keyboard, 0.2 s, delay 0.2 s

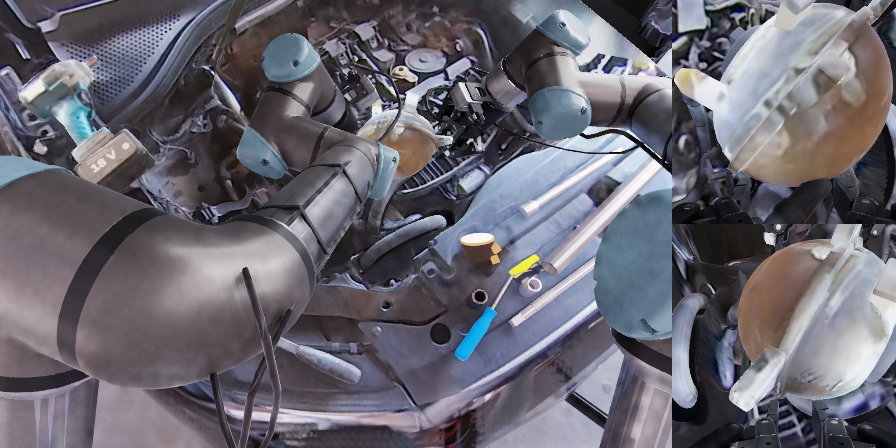R 213 809 516, -45 89 -8, -29 -6 95, 32. L 53 802 483, 38 93 2, 40 -14 -90, 71. Camera 793, 1 92 39, 100 -1 0

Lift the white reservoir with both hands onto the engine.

R> d6 r11 w1 x1 L> a5 r12
